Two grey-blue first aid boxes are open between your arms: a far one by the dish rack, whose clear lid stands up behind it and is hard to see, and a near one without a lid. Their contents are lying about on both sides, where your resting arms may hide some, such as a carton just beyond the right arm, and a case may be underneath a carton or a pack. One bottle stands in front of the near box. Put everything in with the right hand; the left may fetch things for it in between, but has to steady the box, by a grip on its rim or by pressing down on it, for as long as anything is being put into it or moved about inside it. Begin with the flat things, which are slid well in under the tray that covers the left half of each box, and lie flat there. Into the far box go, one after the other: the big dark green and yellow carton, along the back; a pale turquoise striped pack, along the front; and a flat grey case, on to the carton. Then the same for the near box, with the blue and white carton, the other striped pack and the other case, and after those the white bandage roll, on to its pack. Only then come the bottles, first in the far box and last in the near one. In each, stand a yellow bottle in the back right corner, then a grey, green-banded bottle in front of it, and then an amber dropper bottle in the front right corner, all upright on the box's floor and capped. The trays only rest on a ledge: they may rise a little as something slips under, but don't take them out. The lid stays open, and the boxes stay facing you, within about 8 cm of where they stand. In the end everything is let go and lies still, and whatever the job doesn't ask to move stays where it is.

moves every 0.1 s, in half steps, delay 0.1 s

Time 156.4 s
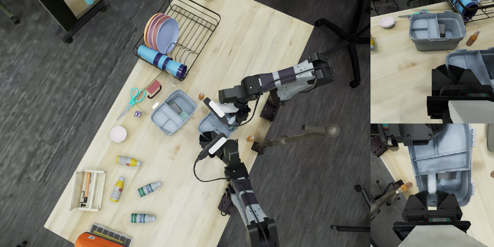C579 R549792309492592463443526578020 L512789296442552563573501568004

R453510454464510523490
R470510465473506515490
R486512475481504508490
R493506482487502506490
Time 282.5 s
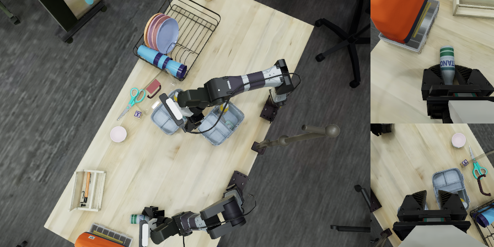C579 R488761300454583469445501584036 L441808198424565501501500600039

L500500500500500500462
L500500500500500500462
L512500511509500492490
L525498520517498483490
L539484546538492473490
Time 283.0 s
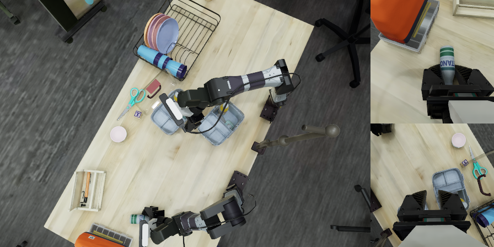C579 R488761300454583469445501584036 L441808198424566501501500600039

L551472569558486466490
L560460601576478456490
L562450621585472451490
L559440634588468446490
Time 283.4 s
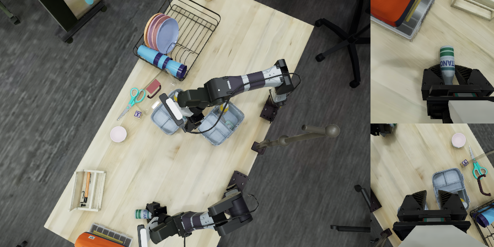C579 R488761300454583469445501584036 L448806206436575512490476597039

L558430635587462444490
L556430636581458438490
L560432638576454432490
L560438641568452426490
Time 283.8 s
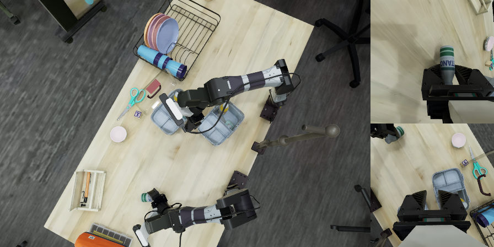C579 R488761300454583469445501584036 L455800226455582534465448578039

L563442638564450421490
L562448637556448415490
L562456634550446410490
L560468628540450408490
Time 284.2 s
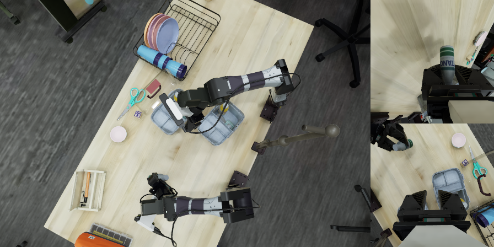C579 R488761300454583469445501584036 L462795247476583550432449553039

L559476621533454409490
L553484602524458417490
L545486590517462425490
L540490574512468434490
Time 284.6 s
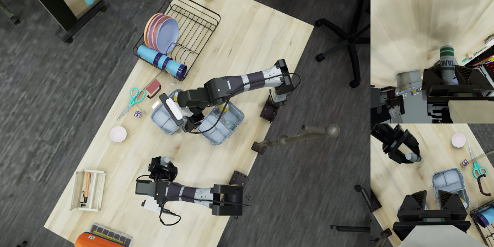C579 R488761300454583469445501584036 L468795265498581558409475533039

L533492564509472443490
L528490545508482457490
L522490531505490469490
L516484518506494479490
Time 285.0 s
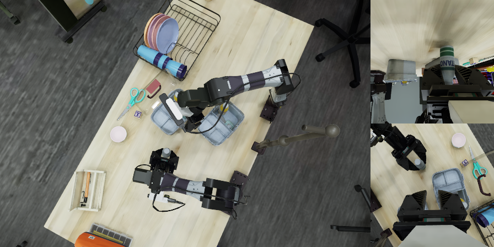C579 R488761300454583469445501584036 L471798274510579560403495523039

L513480512504496486490
L516476510505498488490
L515476508505498490490
L515476508505498490490
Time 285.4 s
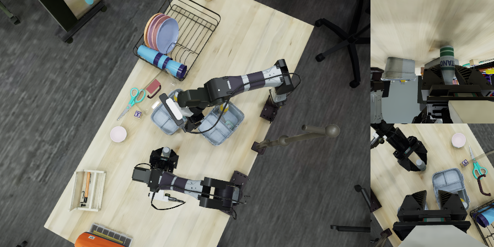C579 R488761300454583469445501584036 L472798275512579560402498521039

L515476508505498490490
L514478507505500490490
L511484507503500495490
L510490502
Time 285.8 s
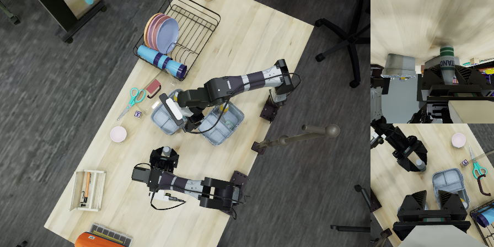C579 R488761300454583469445501584036 L472796276513577562402500521039

L508496501
L504498499
hold
hold
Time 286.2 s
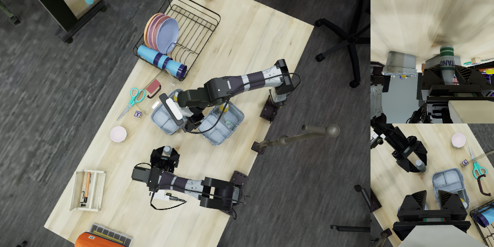C579 R488761300454583469445501584036 L473796276515577562402502521039

hold
L496506501
L491512502502500506490
L493524501
L496532501
L499530498500500500490
L499526498
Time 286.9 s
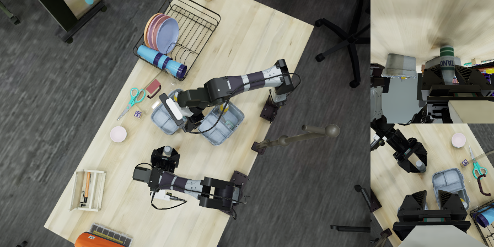C579 R488761300454583469445501584036 L473798276514577563402501521039

L499522498
L502520499
L502518499
L499516498
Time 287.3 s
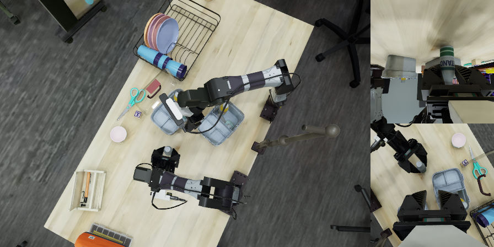C579 R488761300454583469445501584036 L473799276513577563402500521039

L499516498
L499516498
L502516499
L502514499
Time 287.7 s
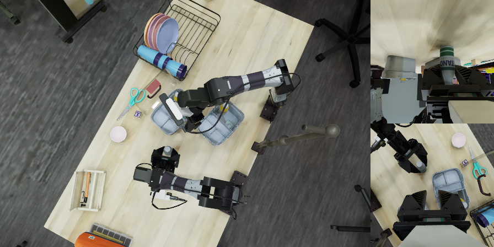C579 R488761300454583469445501584036 L473799276513577563402500521039

L502512499
L502506499
hold
hold
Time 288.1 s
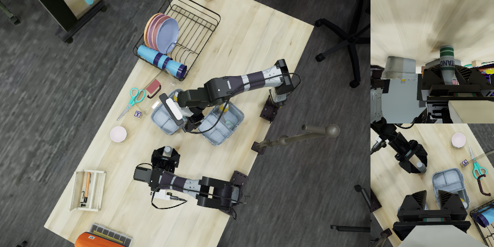C579 R488761300454583469445501584036 L473801276514577563402501521039

R500500500500500500530 L500502500499500498518
R500500500500500500530 L499502498499500498518
R500500500500500500516 L499502498499500498517
hold
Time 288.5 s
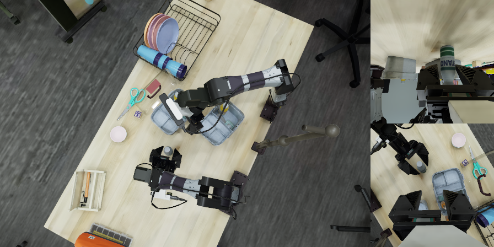C579 R488761300454583469445501584065 L474801276514576563402501521056

hold
hold
L509482492496502495500
L520466486497502490500
L520436480497502490500
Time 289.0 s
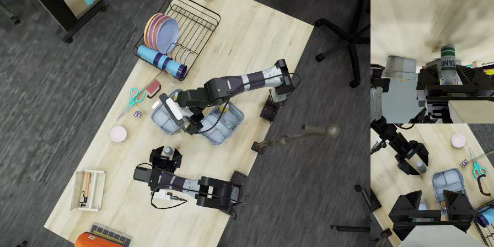C579 R488761300454583469445501584065 L474800276516576563402503521056

L519414476498502491500
L515394469497504500500
L516382463497508505500
L522398461492520525500
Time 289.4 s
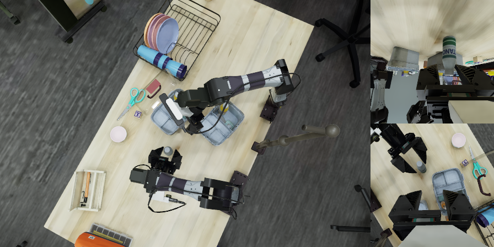C579 R488761300454583469445501584065 L475790274519576562403506522056

L526424459487532543500
L550462460477550556500
L565486463472562566500
L576502472467572573500
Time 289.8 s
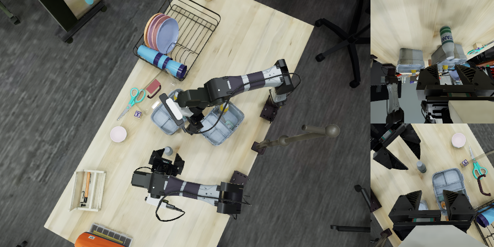C579 R488761300454583469445501584065 L480778269511583555410486541056

L569506483467578578500
L550502491469580587500
L536500493472580590500
L523498499473576594500
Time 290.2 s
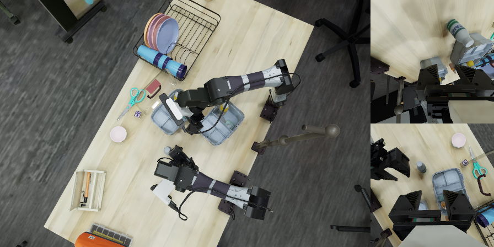C579 R488761300454583469445501584065 L494778270503591542437469571056

L512496505474574596500
L503490513477570599500
L496486520479568602500
R492502491500502500500 L488478529483562606500
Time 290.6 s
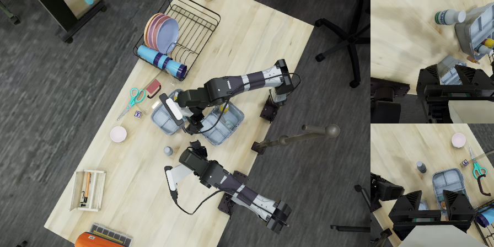C579 R488761300454583469445501584065 L504779273482591537488461591056

R486506483500504500500 L484470537487560611500
R471516459 L479462552496554612500
R455526436498506501500 L475454563503548611500
R447538416500504500500 L474448575512540600500
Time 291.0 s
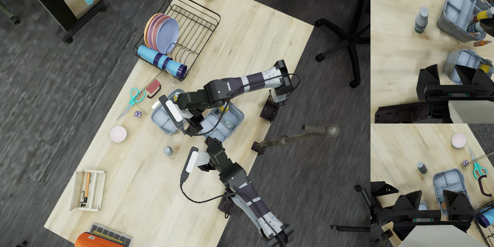C579 R487761297454583469446501584065 L511780279459580544542474587056

R447544411 L476442583517534591500
R451538421500502500500 L476442583522524576500
R456530433 L477444580523518564500
R465520453 L476462558519508544500
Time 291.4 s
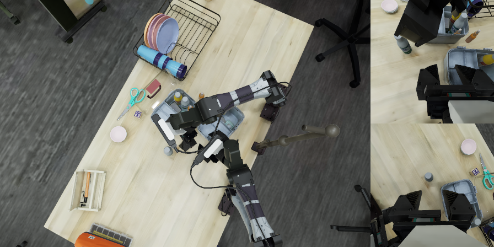C579 R481768283455584469444501583065 L515781290448564557570494572056

R473512468498502501500 L479474537512502529500
R482508482 L480472520514496520500
R485506489 L480466514516496515500
R489508493 L481466511516494513500
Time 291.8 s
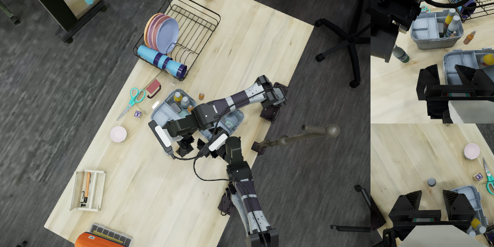C579 R478769278455583468444501583065 L515783294445559559574501567056

R489508493 L481466508516494513500
R491508492 L484466509515494511500
R495510494 L482468507515494511500
R500510497 L484470506513494510500
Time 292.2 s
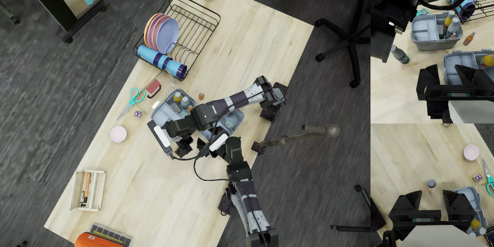C579 R477770278454583468445501583065 L514782295444557560574502567056

R500504497 L488476505511496507500
L494484505507498505500
L498492504
hold
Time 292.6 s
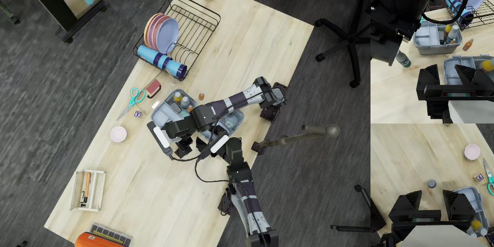C579 R477770278454583468445501584065 L512778296440551562572501569056

hold
L502504499
L502504499
L502504499
L502504499
L502504499
L502504499
L502504499
L503504500
R490508495500500503500 L502506506504500499474
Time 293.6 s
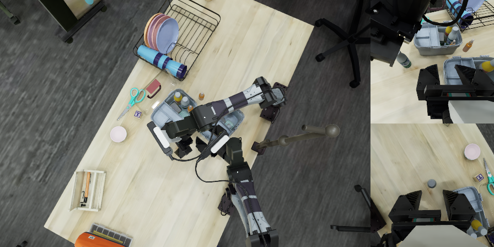C579 R477770278455583469445502584065 L512778296440551562572501569056

R481514490498500504500 L500506513508500501474
R469534482498500507500 L499522511508500501486
R462548477498500507500 L498530513508500501500
R465556477498500507500 L498532510508500501500
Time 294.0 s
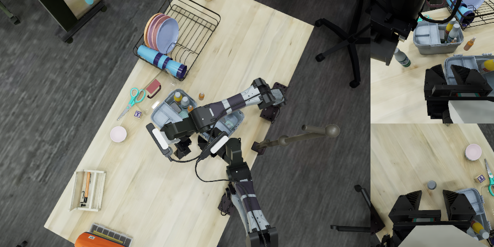C579 R475773276454583469445501583065 L512782296440551562572501569031

R474564482 L498528510508500501500
R489560491500502500500 L498518510506500500500
R499550498500502497500 L499514508503500500500
R498530501 L499502508
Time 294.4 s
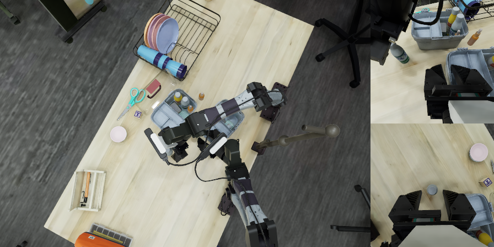C579 R473782274454583469445501583065 L512790295440553561572502569031

R498516501 L500498506
R498510501 L498496504
R498510501 L498496504
R500512503 L500498503
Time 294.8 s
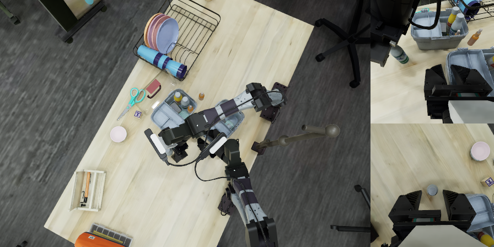C579 R473784274454583469445501583065 L512790295440552561572502569031

R500512503 L500496503
R501508502 L500498503
L500498503
hold
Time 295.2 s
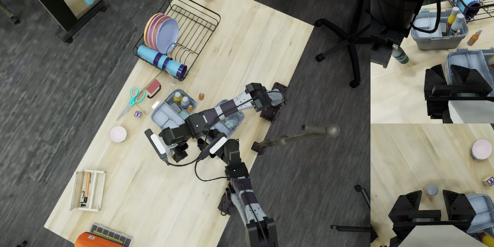C579 R473786274455584469445501584065 L512790295440552561572502569031

hold
hold
hold
hold
R501498502500500500460 L500500500500500500469
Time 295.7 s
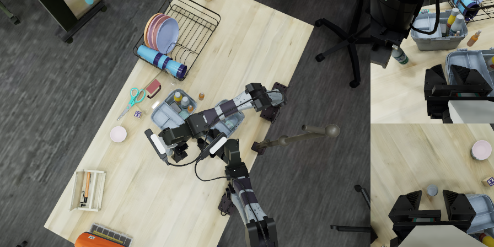C579 R473786274455583469445501584065 L512790296440551561572502569031

R501498502500500500460 L499500498500500500469
R500496503500500500460 L499500498500500500489
R498496501500500500474
R498496501500500500476
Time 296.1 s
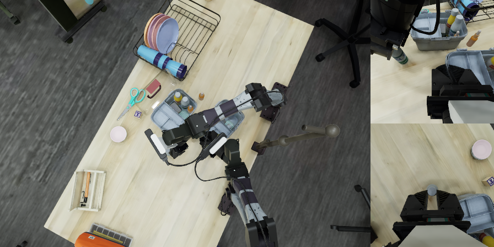C579 R473786274455584469445501584025 L512790296440551562572501569005

R498496501500500500477
R498496501500500500477
R507482505500502497490
R515468508503502495490
R512424511500506497490
R505382509498512504490
R498344510493516514490
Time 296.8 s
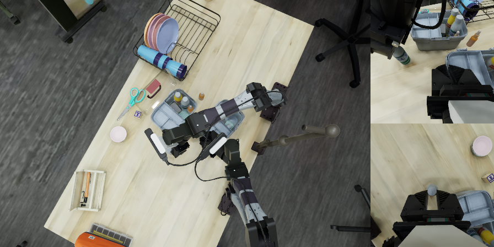C579 R475782275457585471446502584024 L512790296440551562572501569005

R502330511490520519490
R523346517490520516490
R538352523490520516490
R560352533490522516490
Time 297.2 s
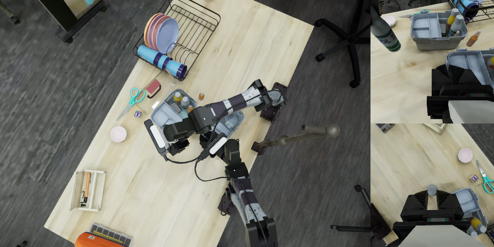C579 R473763277449581472454502589024 L512790296440551562572501569005

R572346541490526519490
R595354556490532519490
R614372568490534513490
R630406575492536509490
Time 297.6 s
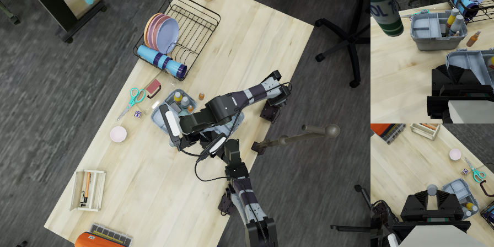C579 R485744283441577476465503594024 L512790296440551562572501569005

R634430580494536505490
R638462582497536503490
R638480582498536501490
R636506581500534500490
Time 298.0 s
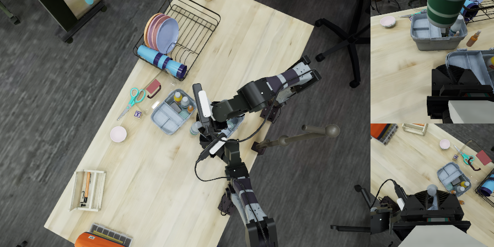C579 R508734295438577484480504598024 L512790296440551562572501569005

R633520581500534497490
R624542578502530496490
R616556574502528496490
R601574563505524496490
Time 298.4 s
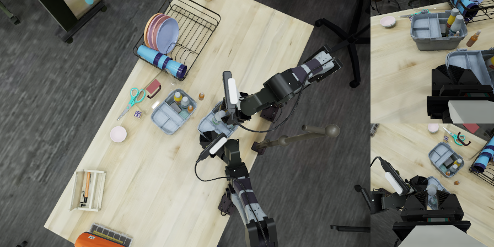C579 R531740306440579492493504600024 L512790296440551562572501569005

R589582555505520496490
R566574543505516496490
R550566536506512498490
R528540526504508502490
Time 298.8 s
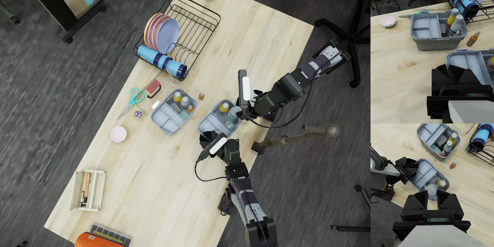C579 R548756314446584498500502600024 L512790296440551562572501569005

R514524517504506505490
R502504511504504507490
R495496507502504509490
R492492507502504509490
